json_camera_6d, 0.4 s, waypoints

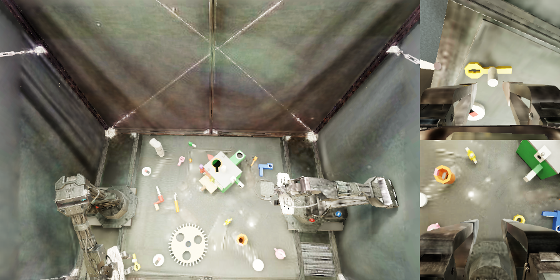R 255 240 970, -29 42 86, 2 -89 45, 27. L -353 547 1063, 24 34 91, -38 -83 41, 32. Camera 1250, 1 -44 -90
{"right": {"position": [0.255, 0.240, 0.970], "rotation": [-0.956, -0.145, -0.256, 0.016, -0.894, 0.447], "gripper": 0.027}, "left": {"position": [-0.353, 0.547, 1.063], "rotation": [-0.893, 0.445, 0.069, -0.382, -0.830, 0.407], "gripper": 0.032}}

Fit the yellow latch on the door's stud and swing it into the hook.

{"right": {"position": [0.255, 0.240, 0.970], "rotation": [-0.956, -0.145, -0.257, 0.016, -0.895, 0.447], "gripper": 0.027}, "left": {"position": [-0.347, 0.553, 1.086], "rotation": [-0.889, 0.453, 0.061, -0.391, -0.823, 0.413], "gripper": 0.032}}
